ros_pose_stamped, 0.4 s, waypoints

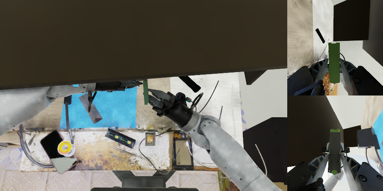R 352 -12 220, 42 83 37, -2 42 -91, 31. L 383 8 228, 14 -90 -42, 1 -42 91, 31. Camera 93 2 837, 38 0 -93, 0 -100 0
right_pose: {position: {x: 0.3522, y: -0.0121, z: 0.2197}, orientation: {x: -0.529, y: 0.189, z: -0.108, w: 0.820}}
right_gripper: {position: 0.0306}
left_pose: {position: {x: 0.3833, y: 0.0083, z: 0.2284}, orientation: {x: 0.841, y: 0.044, z: 0.057, w: 0.536}}
left_gripper: {position: 0.0310}

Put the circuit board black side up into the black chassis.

right_pose: {position: {x: 0.3521, y: -0.0129, z: 0.2208}, orientation: {x: -0.529, y: 0.189, z: -0.108, w: 0.820}}
right_gripper: {position: 0.0255}
left_pose: {position: {x: 0.3826, y: 0.0083, z: 0.2284}, orientation: {x: 0.843, y: 0.044, z: 0.057, w: 0.533}}
left_gripper: {position: 0.0547}
